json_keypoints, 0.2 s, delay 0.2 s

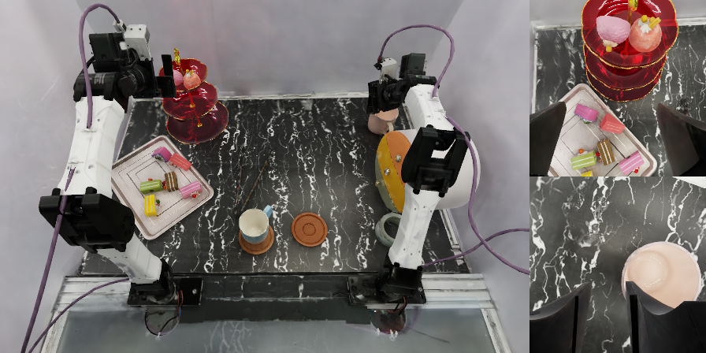R 574 -352 125, 64 23 -73, 32 -95 -2, 35. L 471 312 327, 85 -4 -53, -4 -100 1, 94. Camera -125 9 848, 51 2 -86, 0 -100 -2
{"right": {"points": [497.1, -380.2, 212.6, 565.3, -326.4, 125.4, 582.8, -378.3, 124.3]}, "left": {"points": [369.8, 316.6, 390.2, 469.0, 254.9, 327.0, 473.9, 368.6, 326.1]}}

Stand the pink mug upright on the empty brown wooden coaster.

{"right": {"points": [506.8, -389.2, 209.9, 578.2, -333.3, 127.0, 596.8, -383.4, 126.4]}, "left": {"points": [369.7, 316.6, 390.3, 468.9, 254.6, 327.2, 473.8, 368.9, 326.2]}}
